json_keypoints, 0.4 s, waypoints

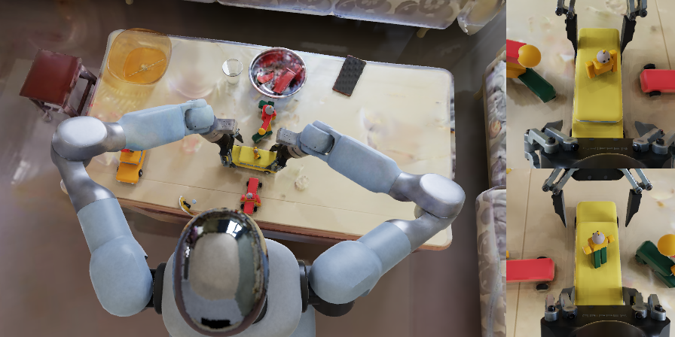R 435 -107 47, 10 43 -90, 97 -23 0, 64. L 458 -5 37, -8 -39 -92, -98 22 0, 98. Camera -12 -42 1298, 31 -1 -95, -2 -100 0
{"right": {"points": [422.0, -158.8, 154.3, 393.7, -97.7, 46.5, 475.3, -116.7, 46.9]}, "left": {"points": [467.7, 42.0, 147.1, 400.1, 8.3, 36.7, 515.1, -17.5, 37.2]}}

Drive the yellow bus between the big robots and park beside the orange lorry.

{"right": {"points": [421.8, -158.3, 154.4, 396.4, -98.0, 46.5, 472.3, -115.9, 46.8]}, "left": {"points": [466.2, 38.8, 136.6, 404.5, 3.8, 26.2, 508.2, -19.4, 26.7]}}
